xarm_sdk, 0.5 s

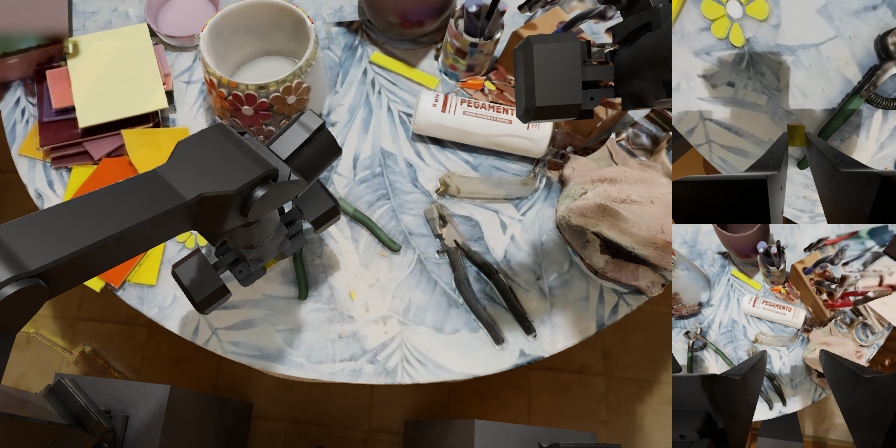R 343 -220 265, 39 4 -92, 16 -99 3, 50. L 223 81 41, -1 0 -100, 69 -73 0, 12. Camera 50 -20 678, 34 4 -94, 10 -99 0
right.set_servo_cartesian([343.1, -219.7, 265.4, 178.2, -22.8, 10.1])
right.set_gripper_position(491)
left.set_servo_cartesian([222.5, 81.3, 41.3, -179.8, 0.3, 43.5])
left.set_gripper_position(116)

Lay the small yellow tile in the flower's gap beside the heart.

right.set_servo_cartesian([343.1, -219.7, 265.5, 178.1, -22.8, 10.1])
right.set_gripper_position(494)
left.set_servo_cartesian([260.2, 140.3, 30.2, -179.6, 0.5, 82.5])
left.set_gripper_position(66)
